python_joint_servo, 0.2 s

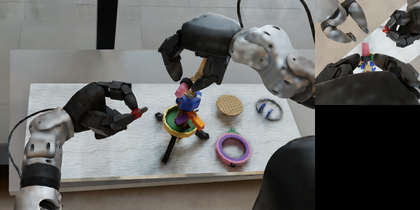R joints -97 -36 63 -2 10 40 35, 303 47 285, -25 18 -95, 62 79 -1, 23, tips -20 83 123, -18 113 115, -53 60 56. L joints -24 46 -15 20 -57 11 -51, 282 129 218, -48 -83 26, 87 -47 12, 10, tips 1 73 125, 0 90 128, 42 40 58. Camera -135 202 780, 61 -16 -78, -8 -99 14
right.servo_j([-1.699, -0.629, 1.092, -0.032, 0.166, 0.699, 0.608])
right.gripper.move(0.023)
right.move_thumb(-0.020, 0.083, 0.123)
right.move_index(-0.018, 0.113, 0.115)
right.move_middle(-0.053, 0.060, 0.056)
left.servo_j([-0.420, 0.803, -0.258, 0.355, -0.998, 0.184, -0.886])
left.gripper.move(0.010)
left.move_thumb(0.001, 0.073, 0.125)
left.move_index(0.000, 0.090, 0.128)
left.move_middle(0.042, 0.040, 0.058)

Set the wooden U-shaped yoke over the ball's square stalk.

right.servo_j([-1.692, -0.642, 1.093, -0.040, 0.162, 0.653, 0.608])
right.gripper.move(0.000)
right.move_thumb(-0.019, 0.086, 0.122)
right.move_index(-0.017, 0.112, 0.114)
left.gripper.move(0.000)
left.move_index(0.000, 0.091, 0.128)
